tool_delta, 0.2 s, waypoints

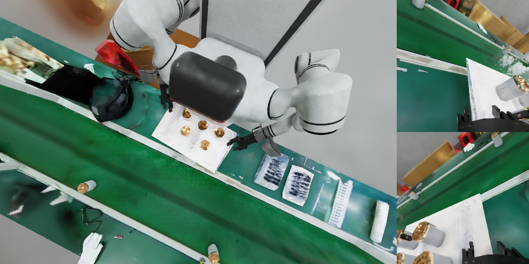R -172 791 214, 1 65 -76, -72 53 44, 50. L 180 793 7, -70 64 -32, -70 -53 47, 50. Camera 896, 0 99 10, 100 0 0

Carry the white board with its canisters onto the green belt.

R501500523500500500499 L502500523500500500499
